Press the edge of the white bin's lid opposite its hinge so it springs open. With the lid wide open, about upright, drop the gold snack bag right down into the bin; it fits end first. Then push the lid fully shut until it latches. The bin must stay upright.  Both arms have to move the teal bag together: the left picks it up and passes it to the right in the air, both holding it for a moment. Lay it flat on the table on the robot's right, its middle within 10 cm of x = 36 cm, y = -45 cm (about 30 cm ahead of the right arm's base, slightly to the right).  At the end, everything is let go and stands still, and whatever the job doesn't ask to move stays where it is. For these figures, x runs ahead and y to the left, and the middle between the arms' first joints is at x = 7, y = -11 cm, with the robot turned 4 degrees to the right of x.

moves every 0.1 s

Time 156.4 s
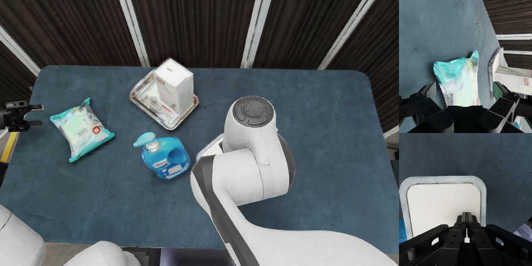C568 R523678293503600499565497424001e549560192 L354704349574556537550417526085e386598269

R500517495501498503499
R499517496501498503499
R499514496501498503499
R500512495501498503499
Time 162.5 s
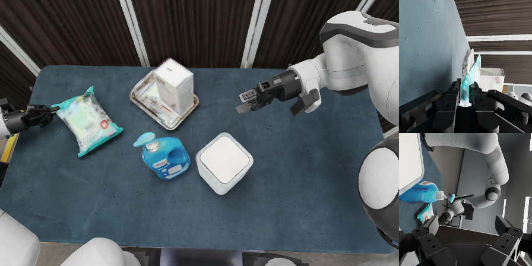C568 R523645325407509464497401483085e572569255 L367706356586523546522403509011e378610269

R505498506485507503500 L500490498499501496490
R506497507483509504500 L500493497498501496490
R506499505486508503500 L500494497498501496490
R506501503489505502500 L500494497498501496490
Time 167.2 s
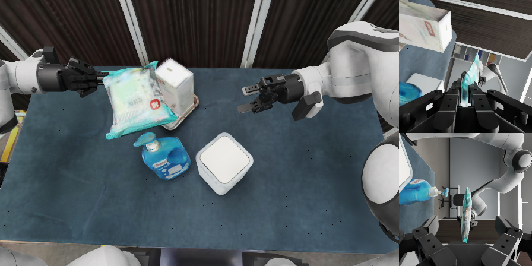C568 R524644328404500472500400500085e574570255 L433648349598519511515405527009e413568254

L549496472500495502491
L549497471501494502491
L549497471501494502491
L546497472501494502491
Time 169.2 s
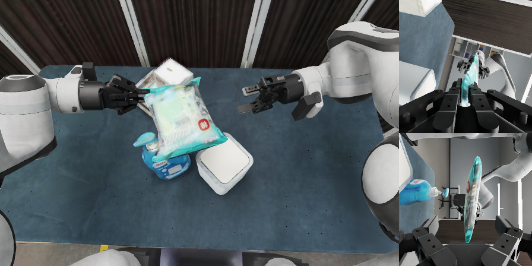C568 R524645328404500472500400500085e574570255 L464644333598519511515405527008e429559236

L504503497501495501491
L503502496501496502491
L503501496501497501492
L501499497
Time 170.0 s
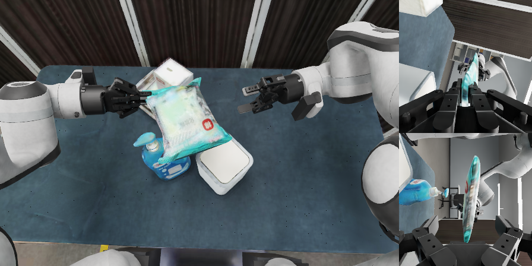C568 R524645328404500472500400500085e574570255 L465645332597520516515405527008e431558232

L499501502
L499501502
L499501502
L500501502
L500501502
L499501502
L499501502
L499500502
L499499502
L500498502
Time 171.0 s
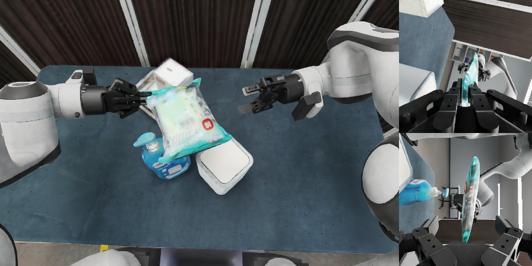C568 R524645328404500472500400500085e574570255 L465645332597520515515405527008e431558233

L500498501
hold
hold
hold
hold
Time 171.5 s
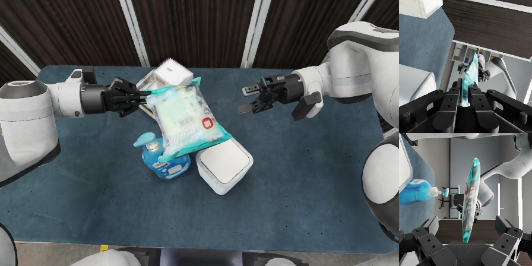C568 R524645328404500472500400500085e574570255 L465645332597520516515405527008e431558233

R486497496498499499483
R471495493495499498483
R469494493495499498487
R461492491494500497488
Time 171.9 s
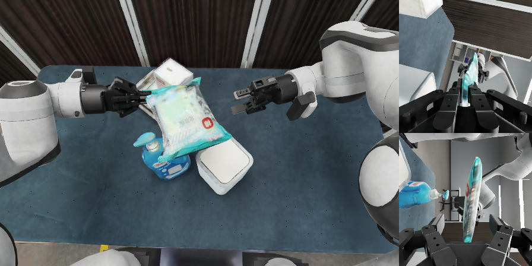C568 R519645326405501470499400501066e572569255 L465645332597520515515405527008e431558233

R461490491494501497492
R468490492494502498495
R471490492495503499500
R475492493496504499500
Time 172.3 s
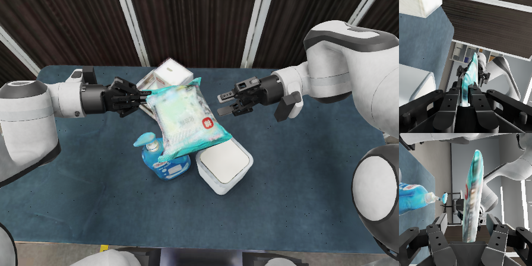C568 R510644324405502468497400503059e569568253 L465645332597519515515405527008e431558233

R477493493497504500500
R483493495497504500500
R484493495497503500500
R485493496497503500500
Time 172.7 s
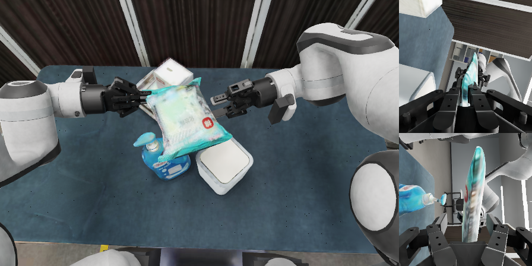C568 R506644323405502468497400503059e568567252 L465645332597519515515405527008e431558233

R485493497497503500500
R484493497497504500500
R484493497497504500500
R484493496497503500500
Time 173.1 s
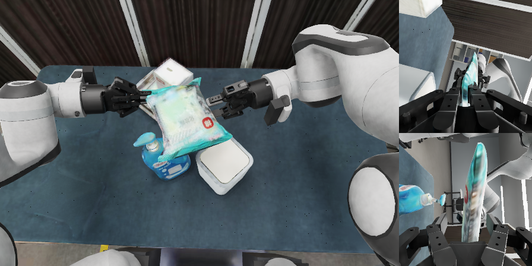C568 R503644322405501469497400504059e567567252 L465645332597519515515405527007e431558233

R487493497497503500500
R490493498497503500460
R493493499497503500460
R494493500497503500460
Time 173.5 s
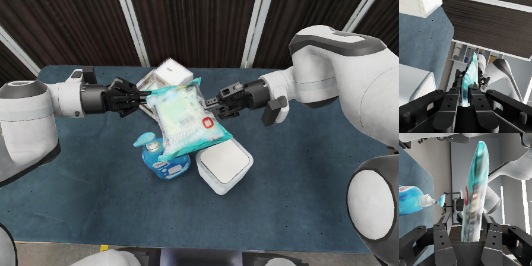C568 R502644322405501468497400504041e566566251 L465645332597519515515405527007e431558233

R494493500497503500460
R495494499498503500463
R496495499499502499473
R497498498499501499482
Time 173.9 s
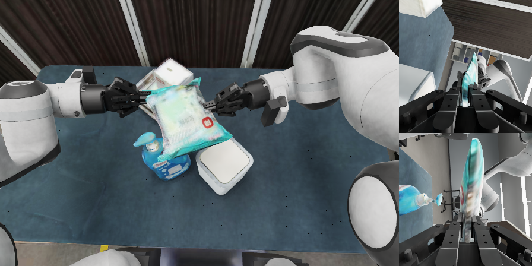C568 R501642322404501471497400506011e566565249 L465645332597519515515405527007e431558233

R498499499499500500489
R498500499500500500490
R498501500500500500490
hold
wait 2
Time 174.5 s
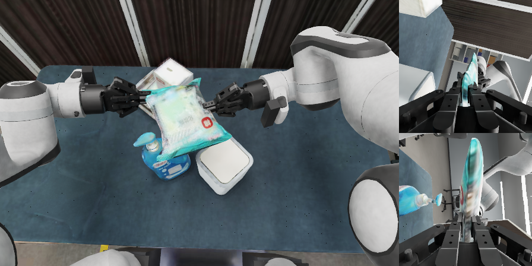C568 R501642321404501472497400507010e565565249 L465645332597519515514405527007e431558233

L501501500500500501540
L501501500500500501540
L501501500500500501540
L500501500500500501540
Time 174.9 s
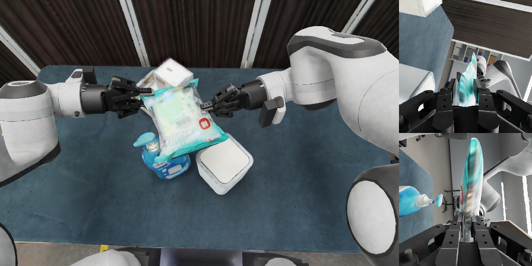C568 R499643321404502471496400506010e565565249 L466645332597519515515405527032e431558233

R505498501 L487498498500500501540
R507497502 L474496497500500501540
R521501501 L466494495500500501539
R534505499501500500490 L462492495500500500530
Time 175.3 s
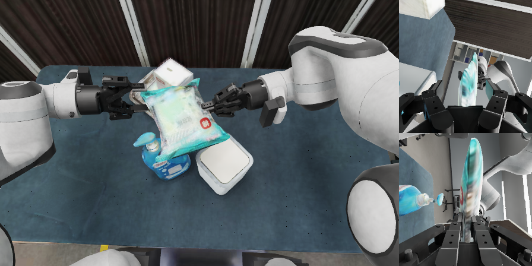C568 R501643322404502472496400506010e565565249 L461645332597520516515405527068e430558233

R546508496 L463490494500500500521
R538507493501497500490 L474491495500501500512
R539509492501496500490 L475492495
R539511492501496500490 L475491495
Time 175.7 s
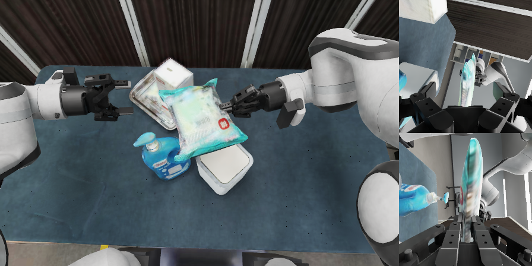C568 R512645322403504474494400506010e568565248 L454643331596521516516405528085e429558232

R544513491501495500490 L471491494
R535511494501495500490 L475492495
R538511495501495500490 L481494497
R540512496501495500490 L489497498
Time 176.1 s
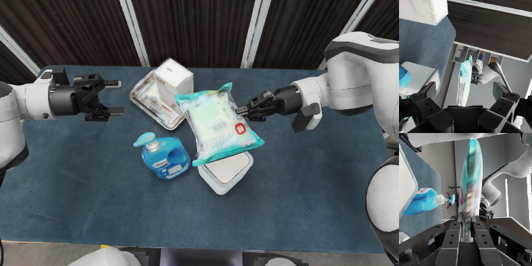C568 R523647320404506474493400505010e571566248 L449642330596521517516405527085e428558232

R545514495501494500490 L493498498
R537511497501495501490 L494498498
R539513496500495501490 L494498498
R541514495500495501490 L494499499
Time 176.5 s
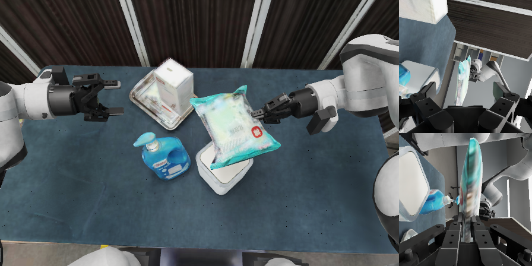C568 R534650319404507474491400504010e575567250 L448641329597521516516405527085e428558232

R546516493500494501490 L494500500
R537513495500495501490 L496501501
R539514494500495502490 L498501501
R541515492500495502490
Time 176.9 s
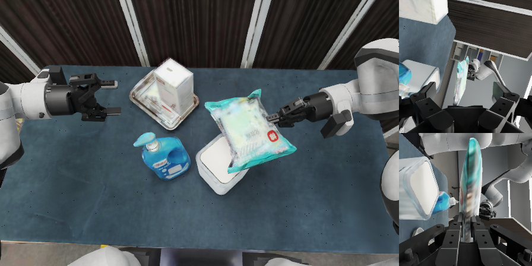C568 R543653317404508474491400503010e578569252 L447641329597520515516405528085e427558233

R546517490500495502490
R537514492500495502490
R539515492499495502490
R541517490499495502490
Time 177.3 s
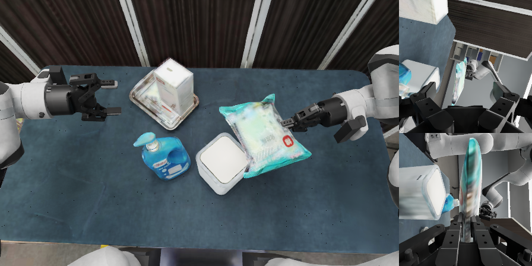C568 R553656315404508475491400503010e582571253 L447641330597520515515405528085e427558233

R546519488499495502490
R537516491499495502490
R538519489499495502490
R539522488500494501490
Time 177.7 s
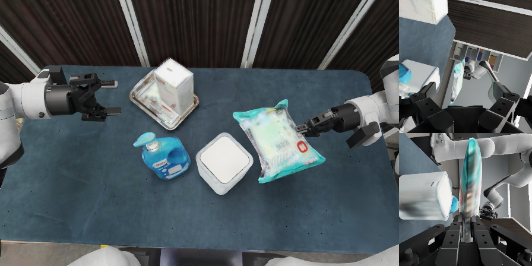C568 R564660313404508475491400503010e587574255 L447641330597520515515405528085e427558233

R542525485500494500490
R543529484501494499490
R543532482502494498490
R541534482502494498490
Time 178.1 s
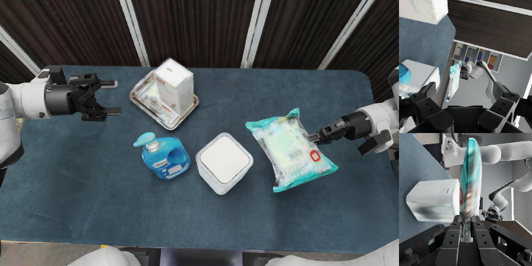C568 R574667309404511473489401501010e591578257 L447641330597520515515405528085e427558233

R537538481503493496490
R534542481503493494490
R531545481504493492490
R529547480505493491490
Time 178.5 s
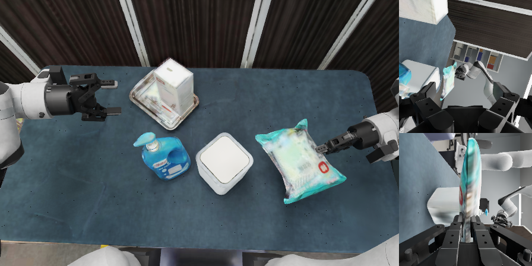C568 R584678303406518471482402497010e595581259 L447641330597520515515405528085e427558233

R528547479505493490490
R527548478505493490490
R520536482504494493490
R517538482503494494490
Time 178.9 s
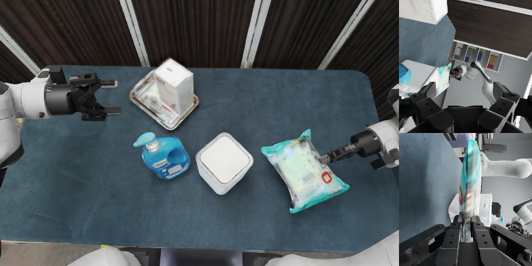C568 R590690299409529470473404491010e597583260 L447641329597520515516405527085e427558233

R516541482503494494490
R514538483502494495490
R510540486501495497490
R507541489500496499490
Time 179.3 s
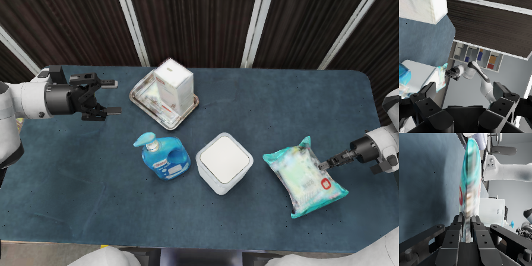C568 R593699296411534469468406488010e598585262 L447641329597520515516405527085e427558233

R505535491500496500490
R504529492499496500490
R505523494499496500490
R506519496499496500491
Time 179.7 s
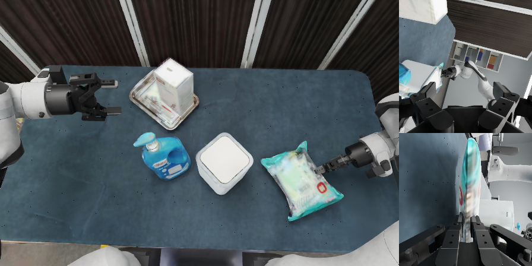C568 R593705295411534469468406488010e599588264 L447641329597520515516405527085e427558233

R503515496501496497540
R499513495503496493540
R495512494504496490540
R490508491504496489540
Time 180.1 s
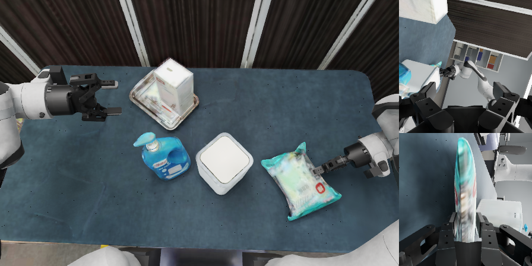C568 R593709295414540470462408486034e598587264 L447641329597520515515405527085e427558233

R488504489504496488540
R487502488504496487540
R487502487504497487538
R488502486504497487529
